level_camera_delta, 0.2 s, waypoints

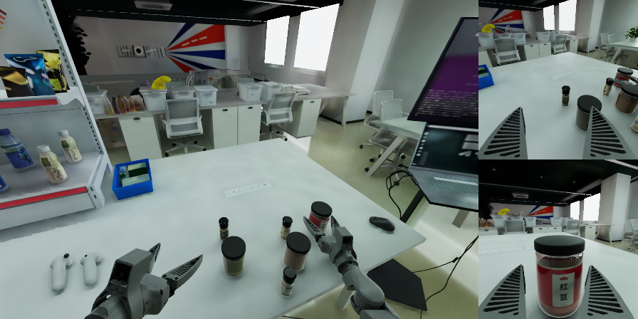R 362 652 618, -4 11 99, 100 1 4, 115. L -161 489 334, 23 43 88, 97 1 -26, 119. Base. Camera 716, 1 49 87, 100 -1 0

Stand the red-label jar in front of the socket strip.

R500498501500500500502 L500500500500500500499 B500500500
